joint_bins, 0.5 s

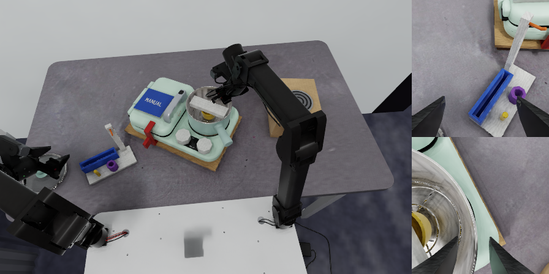R joints 18 106 102 -64 -4 -11, 407 -163 173, 31 17 -94, 49 -87 0, 30. L joints 59 67 58 -75 54 83, 222 388 199, 69 -37 -61, -48 -88 0, 71. Camera -146 -44 865, 50 -3 -87, -9 -100 -1

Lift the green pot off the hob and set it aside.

128 127 120 135 128 128 0 128 128 128 128 128 128 209
